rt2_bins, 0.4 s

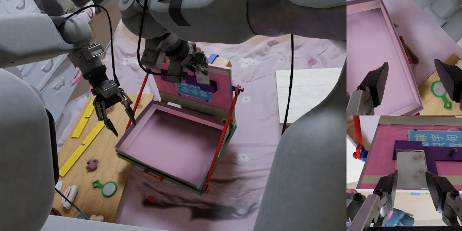R 582 -48 361, 46 -16 -87, 32 95 0, 39. L 425 165 290, -44 -34 -83, -78 60 18, 57. Camera 1 -193 860, 61 29 -74, 19 -96 -22

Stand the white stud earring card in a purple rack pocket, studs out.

0 136 125 128 127 127 127 255 128 128 128 128 128 128 110
